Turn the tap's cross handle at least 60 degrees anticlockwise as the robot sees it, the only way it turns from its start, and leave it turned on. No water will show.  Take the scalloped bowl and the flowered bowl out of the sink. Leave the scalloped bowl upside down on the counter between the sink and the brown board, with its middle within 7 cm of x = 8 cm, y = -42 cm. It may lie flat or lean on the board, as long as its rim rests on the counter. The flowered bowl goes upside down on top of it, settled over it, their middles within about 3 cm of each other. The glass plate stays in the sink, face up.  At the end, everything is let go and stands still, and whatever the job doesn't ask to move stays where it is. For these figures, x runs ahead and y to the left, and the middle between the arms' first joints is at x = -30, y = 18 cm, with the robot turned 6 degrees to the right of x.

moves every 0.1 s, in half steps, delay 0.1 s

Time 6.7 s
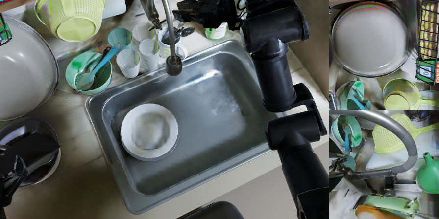C570 R510671385416544533543514589023e578680302 L399684290486526595599498515107e451713192

R502504501
hold
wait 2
R506512502503502497500e504506495
R519540512513506484500e514516486
R535578520522510466500e529528475
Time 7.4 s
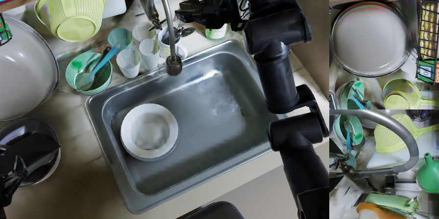C570 R511672386418545535544509590023e580682300 L399684290486526595599498515107e451713192

R545612518532508453500e543538463
R549632507541502441500e557546450
R545648484547492433500e568548439
R529654454550478430500e577546427
R508660417548464429500e581538421
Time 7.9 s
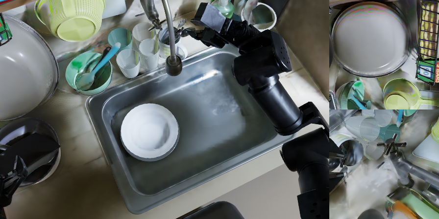C570 R522699389444560558536455582023e592690290 L399684290486526595599498515107e451713192

R485664377545450432500e583528417
R466664338539438440500e583516417
R459662302528432451500e580504418
R460652277518430460500e573496426
R469632272510432470500e565488436
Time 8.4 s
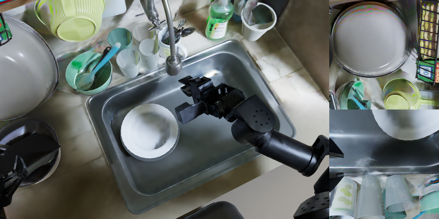C570 R516731359448562559474423559023e610696273 L399684290486526595599498515107e451713192

R482606288504440480500e553484448
R493574331499454487500e539486462
R499542394499474493500e522490477
R502516458499490497500e510496491
R502504490
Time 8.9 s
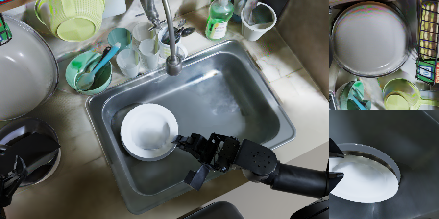C570 R511754314437569535440428534023e621693261 L399684290486526595599498515107e451713192

hold
hold
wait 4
R499508504
R498516506
R497522507
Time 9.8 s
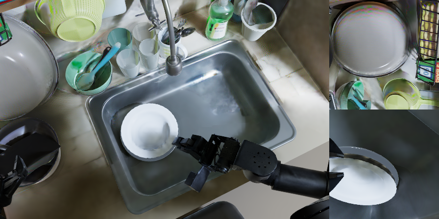C570 R511755314437570535439429534023e621693261 L399684290486526595599498515107e451713192

R495522507
R488520508
R482518508
R483514506
R487510506
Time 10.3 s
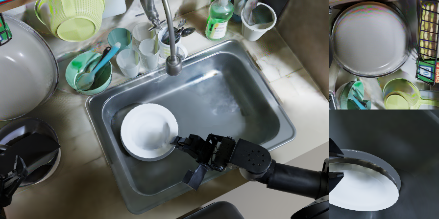C570 R510760315438570535439429534023e618695261 L399684290486526595599498515107e451713192

R489502506
R490498504
R490498503
R490500503
R490502503
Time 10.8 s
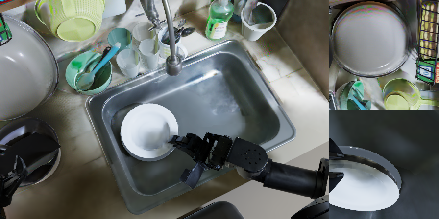C570 R508761317437570535439428534023e616697262 L399684290486526595599498515107e451713192

R490506504
R490508503
R490506503
R493502501
R496500500
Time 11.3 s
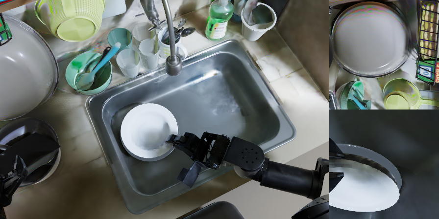C570 R506762318437570535439428534023e614698262 L399684290486526595599498515107e451713192

R496502499
R496502499
hold
R501504498500500500491
R506506496500500500491
R509508495500500500487
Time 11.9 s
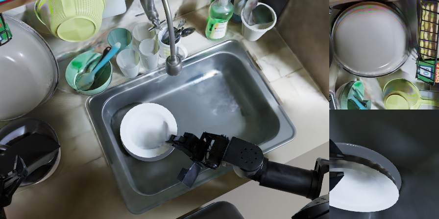C570 R506762317437570535439428534019e614698262 L399684290486526595599498515107e451713192

R509508495500500500491
R505506498500500500488
R505506498500500500491
R505506498501500498492
R505504498499500497492
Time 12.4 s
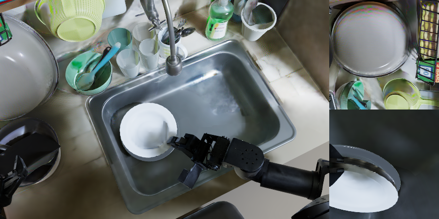C570 R506763317436569535440427533009e615698262 L399684290486526595599498515107e451713192

R505504498
R504502500
R504498500500502500492
R504494501
R502492501
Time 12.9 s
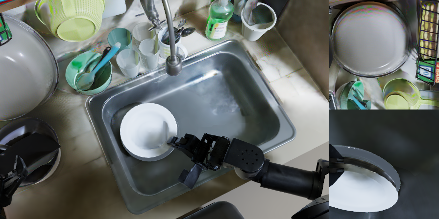C570 R507763317437569535440427534009e615698262 L399684290486526595599498515107e451713192

R499484502504500506492
R499480504506500511492
R499478504508500512493
R496476505507500514493
R494468504510500517494
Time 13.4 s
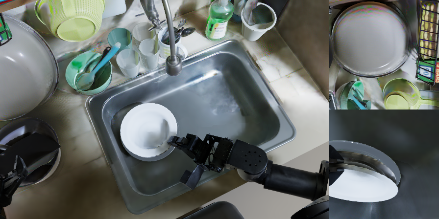C570 R506759317432563538445422531007e617697261 L399684290486526595599498515107e451713192

R496462505511500520495
R497454501509500515500
R499444502505500509500
R496456505503500508500
R498478506
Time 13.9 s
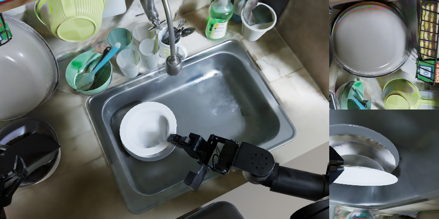C570 R506750317426552541454415526004e620695259 L399684290486526595599498515107e451713192

R499492504
R499490504
R496490505
R496490505
R497492503
R497492503
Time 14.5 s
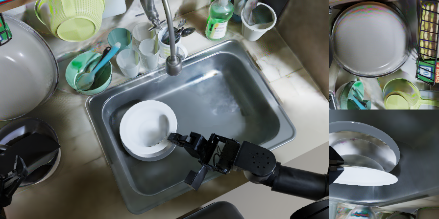C570 R506749317425552542455414526004e621694259 L399684290486526595599498515107e451713192

R497496501
hold
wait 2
R516488504495504502497
R529478507489506506497
R557464514480512511497
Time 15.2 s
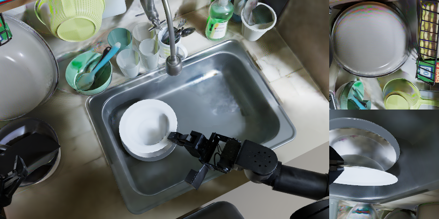C570 R507746318424551541458414528004e623692259 L399684290486526595599498515107e451713192

R573456516474516516497
R583452518474516516497
R586452517472516515497
R585452515471516512497
R583454514471514512497
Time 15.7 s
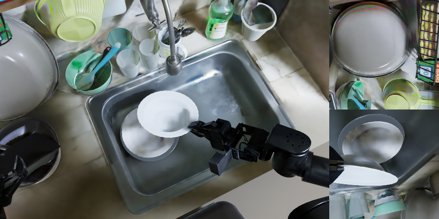C570 R524733323422548541478419554004e635677259 L399684290486526595599498515107e451713192

R575460511470514511497
R573466512468516509497
R567470510468516509497
R565470509468518511497
R560468511468520511497
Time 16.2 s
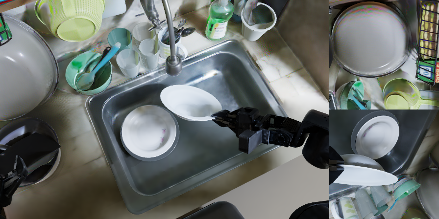C570 R539722327422549538494433574004e644662255 L399684290486526595599498515107e451713192

R555466513468520509497
R550468516468522509497
R546468514468522509497
R542470513469520507497
R540470514470520505497
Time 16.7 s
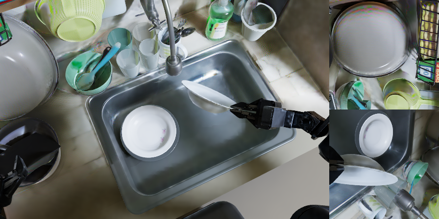C570 R554714330425554537516461591004e645664243 L399684290486526595599498515107e451713192

R538472513470520505497
R533468513471522508497
R533468515471522508497
R533470515473522508497
R532470517474522511497
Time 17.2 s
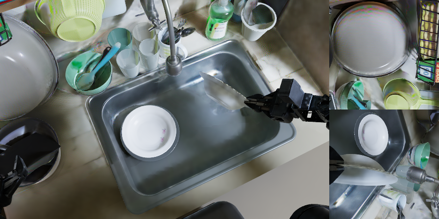C570 R563708333428560535536490593004e644665242 L399684290486526595599498515107e451713192

R532472517473522513497
R531472519474522516497
R530474521476522516497
R527476519478522521497
R525478519481520527497
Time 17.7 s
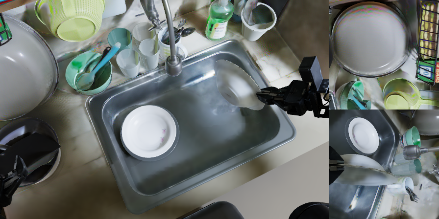C570 R570702336427559534553517583004e643668244 L399684290486526595599498515107e451713192

R521486517484518530497
R517490517485518533497
R514500512485522531497
R516504513484524528497
R515508510485526526497
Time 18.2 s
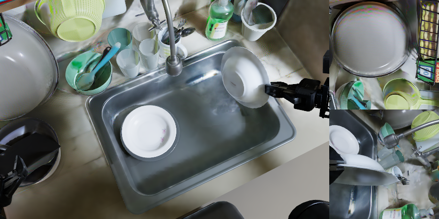C570 R575699340420545541559543569004e640675241 L399684290486526595599498515107e451713192

R516508513486528524497
R515512510486528524497
R517512511486528524497
R515514510488530525497
R517514511488530523497
